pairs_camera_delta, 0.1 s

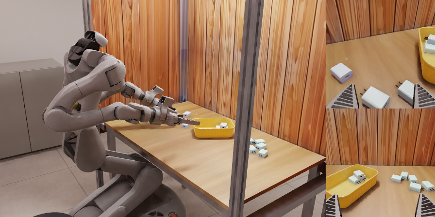R 133 56 1660, 77 11 62, 58 25 -77, 119. L 79 22 2078, 84 40 37, 24 33 -91, 89. Camera 814, 0 -94 -34

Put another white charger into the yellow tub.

L: position x=-36 y=+9 z=+15 rotation rx=-0.8 ry=-0.5 rz=+1.5 grip=+1
